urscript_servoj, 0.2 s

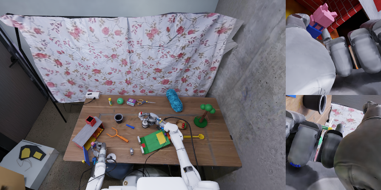R joints -41 -5 -13 -87 4 -19 38, 594 73 197, -20 98 -6, -82 -13 56, 46, tips -61 -140 231, -59 -195 231, -26 -143 131, -7 -150 124, 12 -154 121. L joints 94 40 1 -110 156 8 -18, 424 476 55, 49 87 -1, 87 -49 3, 23, tips -52 149 226, -53 181 226, -20 146 129, -1 149 124, 18 153 119. Camera -65 66 1251, 66 -1 -75, 0 -100 0
servoj([-0.7145, -0.0901, -0.2220, -1.5185, 0.0681, -0.3340, 0.6554]) # right
rq_move(134) # right
set_thumb([-0.061, -0.140, 0.231]) # right
set_index([-0.059, -0.195, 0.231]) # right
set_middle([-0.026, -0.143, 0.131]) # right
set_ring([-0.007, -0.150, 0.124]) # right
set_little([0.012, -0.154, 0.121]) # right
servoj([1.6361, 0.7000, 0.0101, -1.9149, 2.7183, 0.1369, -0.3058]) # left
rq_move(193) # left
set_thumb([-0.052, 0.149, 0.226]) # left
set_index([-0.053, 0.181, 0.226]) # left
set_middle([-0.020, 0.146, 0.129]) # left
set_ring([-0.001, 0.149, 0.124]) # left
set_little([0.018, 0.153, 0.119]) # left

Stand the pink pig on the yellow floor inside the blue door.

rq_move(126) # right
set_thumb([-0.061, -0.141, 0.231]) # right
set_index([-0.059, -0.194, 0.231]) # right
set_middle([-0.026, -0.142, 0.131]) # right
servoj([1.6195, 0.7052, 0.0097, -1.8879, 2.7109, 0.1480, -0.2902]) # left
rq_move(255) # left
set_thumb([-0.053, 0.148, 0.226]) # left
